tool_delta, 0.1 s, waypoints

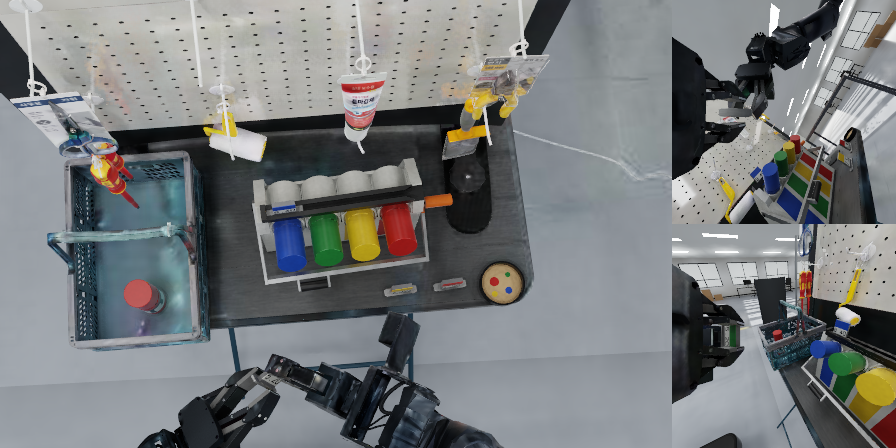R -75 1315 95, -77 53 34, 48 85 -24, 34. L -106 1328 73, 76 -26 60, -44 46 77, 35. Camera 1603, 0 97 22, 100 0 0

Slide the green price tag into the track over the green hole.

R503500499501501500466 L501500500499499500501
